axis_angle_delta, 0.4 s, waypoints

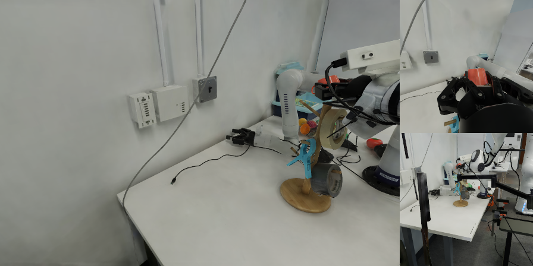R 629 -152 403, 79 -61 -11, -59 -79 14, 54. Camera 428 471 551, 70 -55 -45, -64 -77 -5

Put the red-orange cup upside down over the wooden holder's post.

position: 0.0 -0.2 -2.1; gripper: 1.4
